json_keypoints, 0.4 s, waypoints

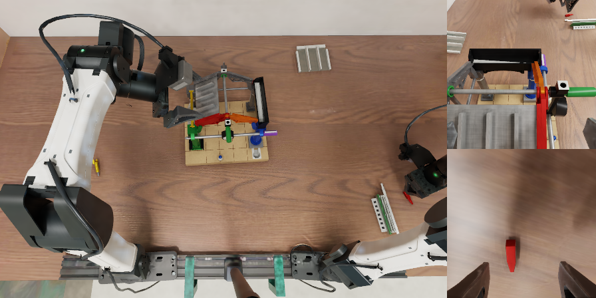R 206 -516 44, -13 -9 -99, 38 -93 3, 49. L 367 88 267, 8 -87 -49, -100 -9 0, 92. Camera 62 32 784, 33 -1 -94, 0 -100 0
{"right": {"points": [221.8, -504.9, 162.3, 192.9, -483.9, 42.7, 218.7, -547.7, 45.1]}, "left": {"points": [357.0, 192.5, 324.9, 310.8, 83.1, 266.3, 422.3, 93.0, 266.8]}}

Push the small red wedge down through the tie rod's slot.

{"right": {"points": [214.6, -502.7, 138.2, 183.0, -477.7, 20.0, 208.7, -541.8, 19.8]}, "left": {"points": [358.3, 192.6, 324.1, 310.5, 83.4, 266.2, 422.6, 92.0, 266.6]}}
